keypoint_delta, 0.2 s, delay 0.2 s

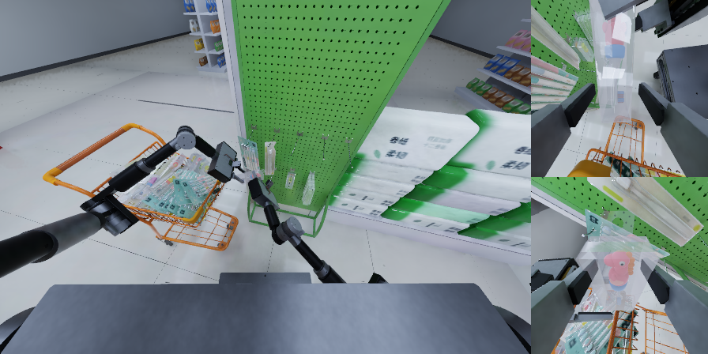R -38 524 444, -28 7 96, 48 88 7, 46. L -107 536 451, 56 83 4, -7 10 -99, 48. Base. Camera 1358, 0 77 64, 100 0 0

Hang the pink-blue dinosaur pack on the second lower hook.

R500500500503506500496494499 L486481499501500495501499504 B500500500
